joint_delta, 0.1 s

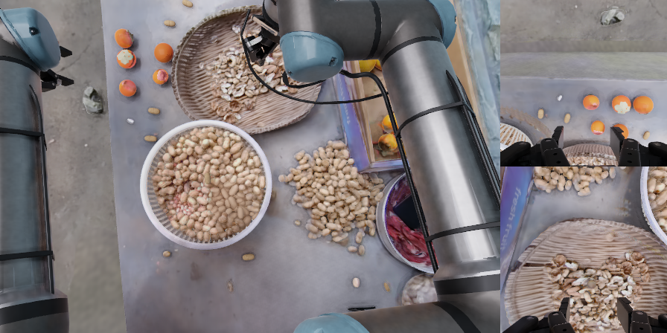R joints 88 -64 78 -103 -90 -20, 670 -100 195, 0 0 -100, -31 95 0, 55. L joints 97 -59 72 -99 -114 98, 679 314 202, 0 -41 -91, 100 -1 0, 55. Camera 354 39 884, 13 -9 -99, -13 -99 7

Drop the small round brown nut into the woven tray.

done
